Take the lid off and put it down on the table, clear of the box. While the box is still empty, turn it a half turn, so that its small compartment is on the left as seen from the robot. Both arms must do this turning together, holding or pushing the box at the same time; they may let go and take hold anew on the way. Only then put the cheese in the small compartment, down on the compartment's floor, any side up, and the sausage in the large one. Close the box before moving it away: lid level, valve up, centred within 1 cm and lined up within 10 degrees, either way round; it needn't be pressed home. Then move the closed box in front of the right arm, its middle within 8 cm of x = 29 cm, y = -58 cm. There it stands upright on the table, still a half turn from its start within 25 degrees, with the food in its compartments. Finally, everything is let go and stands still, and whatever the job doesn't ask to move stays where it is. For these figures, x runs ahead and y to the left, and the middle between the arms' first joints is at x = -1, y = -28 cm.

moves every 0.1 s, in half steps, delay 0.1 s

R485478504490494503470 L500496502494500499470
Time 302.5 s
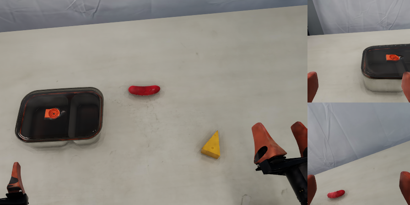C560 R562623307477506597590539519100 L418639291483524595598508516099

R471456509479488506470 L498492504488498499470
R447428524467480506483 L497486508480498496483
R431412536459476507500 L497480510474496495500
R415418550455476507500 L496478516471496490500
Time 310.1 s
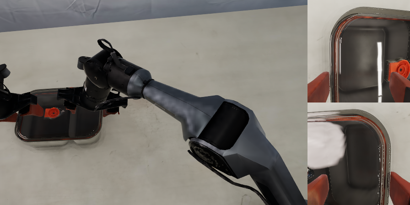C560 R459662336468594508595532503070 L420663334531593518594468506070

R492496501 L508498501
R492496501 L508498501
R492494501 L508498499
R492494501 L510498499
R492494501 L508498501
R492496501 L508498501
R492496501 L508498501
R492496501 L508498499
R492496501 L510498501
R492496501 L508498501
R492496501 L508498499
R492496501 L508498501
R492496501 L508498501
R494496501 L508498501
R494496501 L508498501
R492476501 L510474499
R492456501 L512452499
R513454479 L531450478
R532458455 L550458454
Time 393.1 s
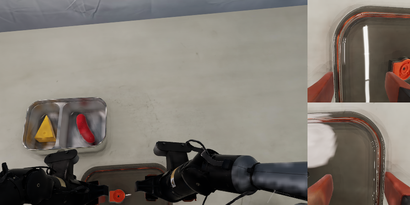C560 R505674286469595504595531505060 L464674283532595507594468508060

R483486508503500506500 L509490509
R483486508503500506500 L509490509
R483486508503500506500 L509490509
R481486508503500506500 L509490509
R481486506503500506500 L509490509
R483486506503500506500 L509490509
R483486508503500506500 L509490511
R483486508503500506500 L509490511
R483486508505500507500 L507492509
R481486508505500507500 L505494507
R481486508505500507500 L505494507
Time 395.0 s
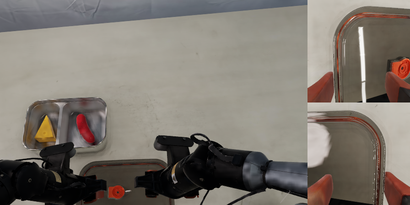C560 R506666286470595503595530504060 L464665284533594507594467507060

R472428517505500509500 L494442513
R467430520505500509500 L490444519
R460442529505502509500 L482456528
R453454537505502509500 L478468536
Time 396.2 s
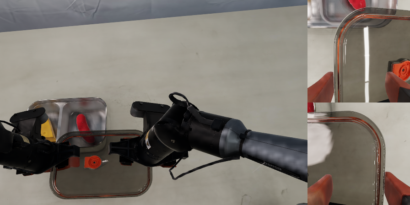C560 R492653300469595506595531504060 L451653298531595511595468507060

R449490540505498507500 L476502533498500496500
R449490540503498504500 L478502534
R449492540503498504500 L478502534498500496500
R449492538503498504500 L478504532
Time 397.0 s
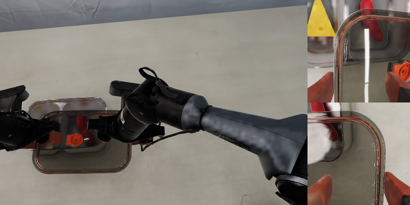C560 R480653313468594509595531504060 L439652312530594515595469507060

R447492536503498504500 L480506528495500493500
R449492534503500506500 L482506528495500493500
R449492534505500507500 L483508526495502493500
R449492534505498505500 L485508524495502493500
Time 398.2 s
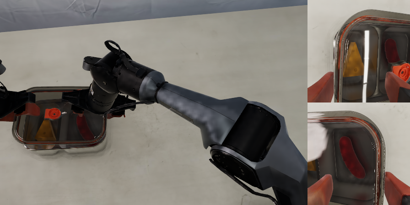C560 R465655331468594512595531505060 L423653329529594519595469508060

R482492496 L520508488491504493500
R482490496 L520508486491502493500
R483490494 L520508486491502493500
R483492494 L520508486491502493500
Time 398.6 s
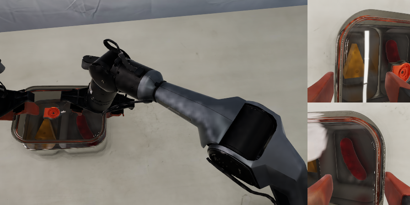C560 R464655331468594511595531504060 L422653330529594519595469507060

R485492494 L520508486491504493500
R485492494 L520508486491504493500
R485494494 L522516485491502493500
R484498496 L522522485491502493500
R484500496 L520526484491500493500
R484500498502498504500 L520532486491500493500
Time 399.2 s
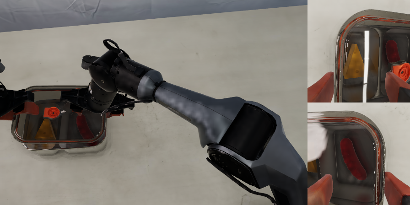C560 R464655331468594511595531504060 L422653330529594519595469508060

R484502498502496504500 L520534486493500493500
R482502500501496506500 L520534486493500493500
R484498500503496506500 L522526487493500493500
R482494498503498506500 L520520486493502493500
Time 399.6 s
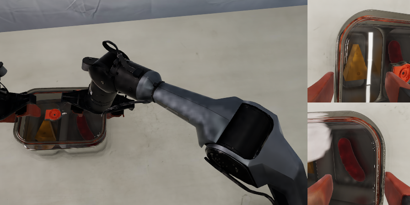C560 R464657331469595511595530505060 L422656330529594519595469509060

R482492498503498506500 L520516486493502493500
R482492498501498506500 L520516484491502493500
R482492496501498506500 L520516484491502493500
R484492496503498506500 L520514484491502493500
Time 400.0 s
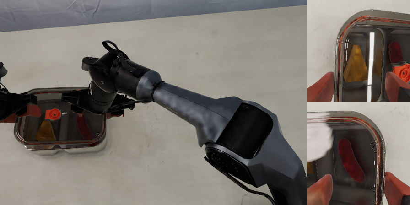C560 R464657332469594511595531505060 L422656330529594519595469509060

R484490496503498506500 L522514485491502493500
R484490496501498506500 L522514485493502493500
R484490496501498506500 L522514485493502493500
R484490496503498506500 L522514485491502493500
R484490496503498506500 L522512485491502493500
R484490496501498506500 L522512485491502493500
R484492496501498506500 L522512485491502493500
R484492496501498506500 L522512485491502493500
R484490496503498506500 L522512485491502493500
R482490496503498506500 L520512484493502493500
R483492494501498506500 L518510484493502495500
R483490494501498506500 L518508486495502495500
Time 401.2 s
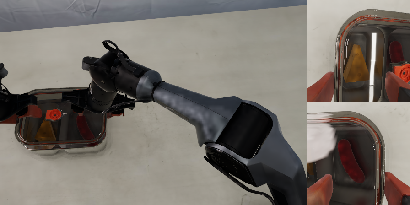C560 R464657332469595511595530505060 L422657330530594519594468509060

R483490494501498506500 L518506488495502495500
R483490494501498506500 L518506488495502495500
R483490494503498506500 L517504490495502495500
R483490494503498508500 L517504490495502495500
R472502495501496508500 L510502487495500495500
R464512496503494506500 L500500484495498495500
R464518496503494508500 L502502484495498495500
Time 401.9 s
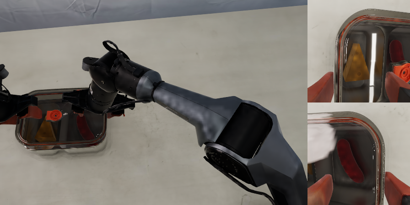C560 R464657332470595511595530506060 L422658329530594518594468509060

R466520494503496508500 L506504487495500495500
R477512489503500508500 L514506488497504496500
R486508484501502508500 L520508488497506496500
R491502479501506508500 L526510489496508498500
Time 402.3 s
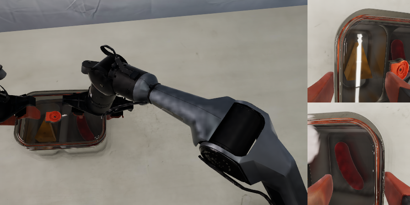C560 R463662333470595511595530507060 L422658329530594518594468510060

R497494475501506508500 L529508489496510498500
R494490479501506508500 L525516491496510498500
R488488482503504508500 L521522492496508498500
R484488486503500508500 L515530492
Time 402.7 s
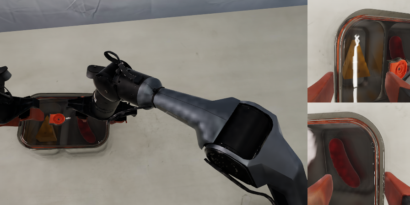C560 R466663330470595511595530503060 L424659328531594516594468507060

R479484487503500508500 L513534492
R477484489503494508500 L512528483498496498500
R475484487503490508500 L511522475496492498500
R475496487495488507500 L513520477488496497500
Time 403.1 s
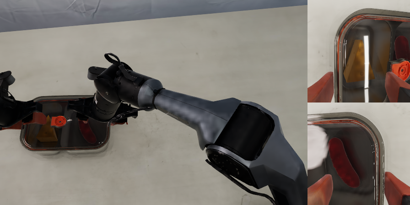C560 R466664330470595511595530503060 L424663328531594516594468507060

R475506487487486506500 L516520482483500494500
R475516489489490507500 L518522484483502494500
R473524487493494507500 L518522484486504496500
R474528485497496506500 L516520484490504497500
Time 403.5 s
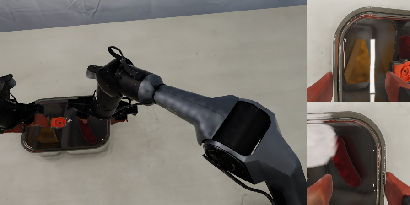C560 R465664330469595506595531506061 L425665327531594514594467510060

R475520487 L514514488492504497500
R476524485 L514516488492504497500
R476528485 L516518488492502497500
R474532485 L516518488492502497500
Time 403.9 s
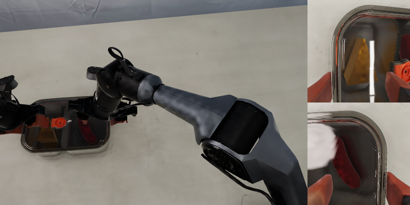C560 R465665330468595505595531506061 L425666327531594513594467511060

R474536485 L516520486492504497500
R476534483 L518516486494504497500
R476532483 L518512486494504497500
R476530483 L518512486494504497500
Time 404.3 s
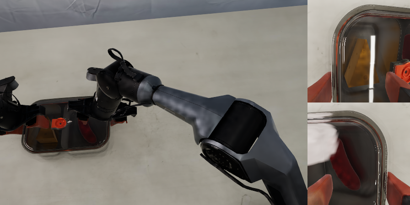C560 R465666331468595505595532507061 L424667327531594512594467511060

R476532483 L518512486494504497500
R476532483 L518512486494504497500
R476530483 L518512486494504497500
R476530483 L518512486494504497500
R476532483 L518512486494504497500
R476530483 L518512486494504497500
R496528483 L536512486494504497500
R514526486 L554510488494504497500
R532522488 L570510488494504497500
R542520485 L578508487495504495500
R548516484 L584508486493504495500
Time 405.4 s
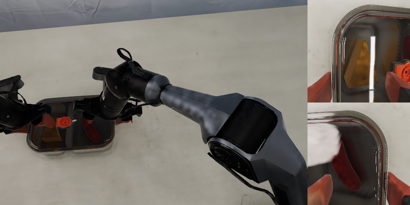C560 R469667331466594506594534507061 L429667328531594513594468511061

R550516484 L586508486493504495500
R562516485 L596508488495504495500
R570516486500498498500 L604508489497502496500
R550514484 L584508488
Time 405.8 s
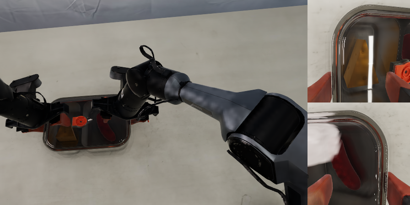C560 R480667332466594506594534506061 L440667328531594513594468510061

R552514484 L586508488
R560514485 L594510489
R550514486 L584510490
R554514486498498500500 L588510493498502498500
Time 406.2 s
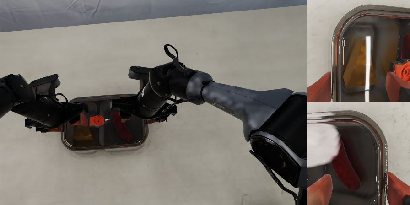C560 R491667332466594507594533507062 L451667328531594513594467511061

R560514487 L593510495
R550512488 L583510496
R554514486498500502500 L587510498
R560512487500500502500 L593510499500504500500
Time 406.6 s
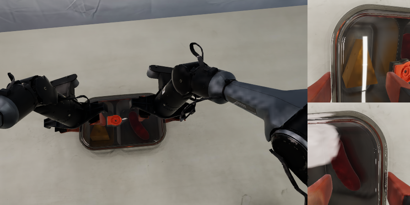C560 R502667333467594508594533507062 L462667329532594513593466512061

R548512486 L581510498
R552512486 L585510498
R560512485 L591510501504504500500
R548512484496500500500 L582510502
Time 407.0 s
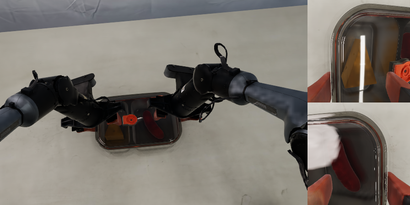C560 R513667334466593510594533508062 L473667329532594513593466512062

R554512484 L586510502504504500500
R560510483496500502500 L592510503504504500500
R551510482 L582512502504504500500
R553510480 L586510502506504501500
